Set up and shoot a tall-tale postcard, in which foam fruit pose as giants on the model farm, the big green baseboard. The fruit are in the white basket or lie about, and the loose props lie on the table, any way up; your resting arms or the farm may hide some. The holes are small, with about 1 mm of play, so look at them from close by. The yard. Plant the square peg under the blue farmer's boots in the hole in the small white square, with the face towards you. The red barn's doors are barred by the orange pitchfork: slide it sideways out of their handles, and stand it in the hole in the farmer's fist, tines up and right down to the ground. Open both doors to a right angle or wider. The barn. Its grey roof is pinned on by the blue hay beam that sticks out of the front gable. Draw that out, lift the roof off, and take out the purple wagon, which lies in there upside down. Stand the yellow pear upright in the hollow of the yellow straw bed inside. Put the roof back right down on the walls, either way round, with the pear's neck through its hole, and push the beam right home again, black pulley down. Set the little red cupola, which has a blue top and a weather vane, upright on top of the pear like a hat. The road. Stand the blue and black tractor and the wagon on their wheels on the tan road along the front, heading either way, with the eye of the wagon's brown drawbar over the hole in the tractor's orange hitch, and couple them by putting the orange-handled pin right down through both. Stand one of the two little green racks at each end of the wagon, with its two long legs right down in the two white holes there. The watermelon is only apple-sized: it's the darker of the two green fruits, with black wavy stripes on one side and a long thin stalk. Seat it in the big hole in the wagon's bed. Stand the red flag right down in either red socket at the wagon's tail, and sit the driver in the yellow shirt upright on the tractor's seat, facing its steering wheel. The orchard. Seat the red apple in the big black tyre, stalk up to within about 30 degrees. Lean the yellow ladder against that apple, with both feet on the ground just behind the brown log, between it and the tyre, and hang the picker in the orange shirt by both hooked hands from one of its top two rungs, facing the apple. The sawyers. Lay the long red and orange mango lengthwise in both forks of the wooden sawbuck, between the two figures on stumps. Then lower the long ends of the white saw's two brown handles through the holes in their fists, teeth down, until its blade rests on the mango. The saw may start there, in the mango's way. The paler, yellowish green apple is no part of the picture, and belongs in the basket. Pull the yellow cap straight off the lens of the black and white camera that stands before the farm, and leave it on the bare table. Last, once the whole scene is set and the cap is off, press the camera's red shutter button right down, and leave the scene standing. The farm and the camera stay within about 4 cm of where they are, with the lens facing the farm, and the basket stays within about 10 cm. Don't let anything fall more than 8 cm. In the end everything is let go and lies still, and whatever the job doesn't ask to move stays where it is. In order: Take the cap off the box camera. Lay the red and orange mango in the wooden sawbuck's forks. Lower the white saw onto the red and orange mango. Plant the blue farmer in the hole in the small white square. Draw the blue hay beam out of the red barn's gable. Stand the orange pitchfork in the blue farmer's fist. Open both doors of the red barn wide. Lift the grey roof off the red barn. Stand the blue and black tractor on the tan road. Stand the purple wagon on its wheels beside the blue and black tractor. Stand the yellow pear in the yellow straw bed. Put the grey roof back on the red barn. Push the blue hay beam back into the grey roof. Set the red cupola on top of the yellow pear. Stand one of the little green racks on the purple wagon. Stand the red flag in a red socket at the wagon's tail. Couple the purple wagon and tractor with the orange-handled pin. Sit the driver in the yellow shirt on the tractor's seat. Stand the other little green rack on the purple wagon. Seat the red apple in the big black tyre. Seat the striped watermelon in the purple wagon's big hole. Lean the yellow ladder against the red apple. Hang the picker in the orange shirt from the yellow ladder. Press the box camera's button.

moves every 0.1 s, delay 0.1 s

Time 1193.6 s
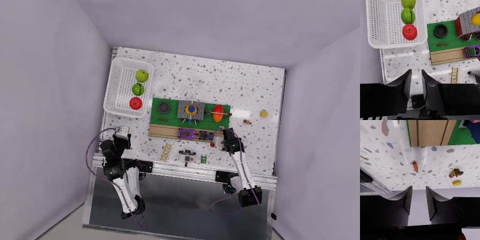C587 R592836227522597501508497600032 L432798243517565574597501476025

R498521494496493504500
R497518494497496504500
R497514493496497504500
R498513491495498504500
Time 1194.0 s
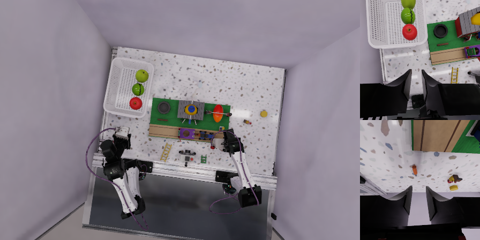C587 R592840228522598503501497600032 L432798243517565574597501476025

R498511489495498504500
R499511488494499503500
R499511487494499503500
R499510488494499503500
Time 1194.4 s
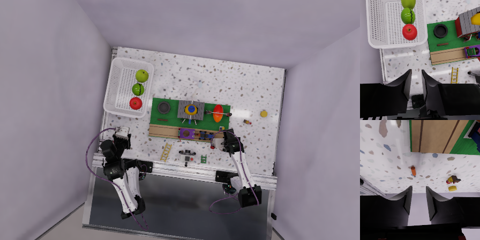C587 R592840229521598504500496600032 L432798243517565574597501476025

R499509489495499503500
R499505493496499502500
R499503496
R499501498
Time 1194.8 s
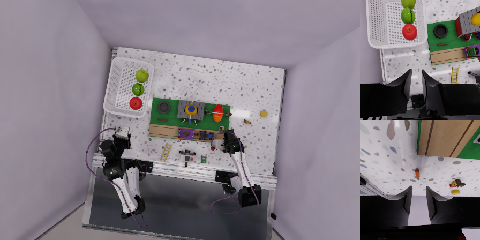C587 R592843226519598500499500600032 L432798243517565574597501476025

R500500498
hold
hold
hold
hold
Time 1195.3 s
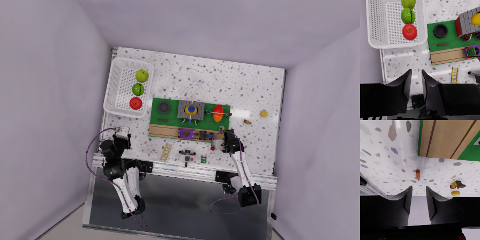C587 R591843226518598499499501600032 L432798243517565574597501476025

hold
hold
hold
R501508499501499498500
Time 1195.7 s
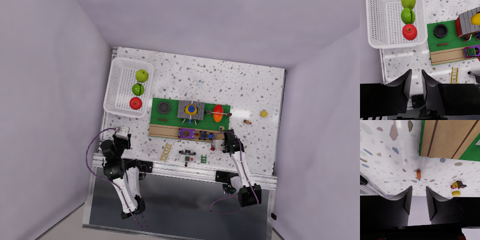C587 R591843226518598499499502600032 L432798243517565574597501476025

R502516497501497497500
R502523498501497497500
R502523502503498498500
R500518509504498499500
R499515511505498499500
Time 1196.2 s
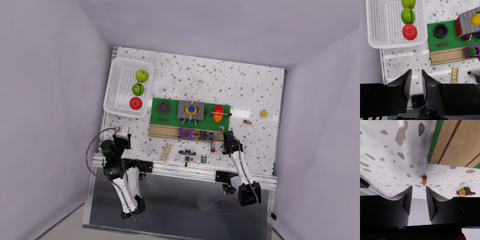C587 R592849222520598495499505600032 L432798243517565574597501476025

R499512511505498499500
R499511509504498499500
R500508508504498499500
R500507508503498499500
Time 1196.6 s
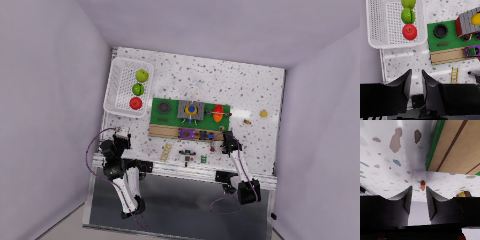C587 R592853223519598497499504600032 L432798243517565574597501476025

R500508507503498499500
R500509506503498498500
R500509505503498499500
R500506505503499499500
